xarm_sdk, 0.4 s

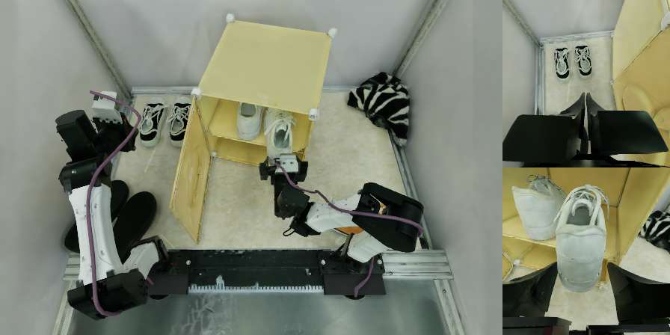R 284 -88 191, 100 -1 5, -1 -100 6, 85. L 303 336 327, 92 -15 -36, -15 -99 1, 0. Camera -172 -5 945, 49 2 -87, 0 -100 -2
right.set_servo_cartesian([284.2, -88.1, 191.4, 47.8, -85.5, 131.7])
right.set_gripper_position(838)
left.set_servo_cartesian([302.9, 336.3, 326.6, 178.5, -68.9, -7.5])
left.set_gripper_position(0)

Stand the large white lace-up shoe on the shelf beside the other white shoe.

right.set_servo_cartesian([299.7, -80.1, 200.2, 17.6, -86.5, 162.5])
right.set_gripper_position(696)
left.set_servo_cartesian([302.8, 336.1, 326.4, 178.4, -68.8, -7.5])
